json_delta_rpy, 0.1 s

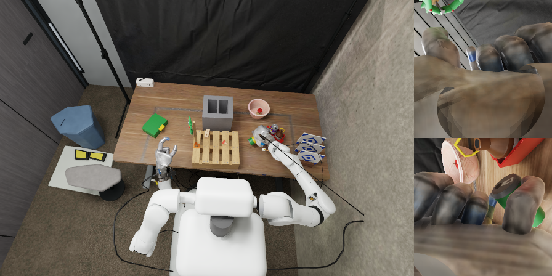R 552 -280 93, 43 -35 -84, -84 -50 -22, 46, tips -51 -142 220, -55 -209 221, -19 -163 136, 2 -167 131, 22 -172 125. L 362 260 301, 67 -67 32, 66 74 16, 41, tips -44 137 216, -46 199 218, -11 152 137, 10 155 132, 31 158 127. Camera -179 42 1379, 48 2 -88, 6 -100 1

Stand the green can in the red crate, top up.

{"right": {"position": {"x": 0.3, "y": -8.2, "z": 5.6}, "rotation": {"roll": -2.7, "pitch": -2.7, "yaw": 2.0}, "grip": 0.00}, "left": {"grip": 0.45}}
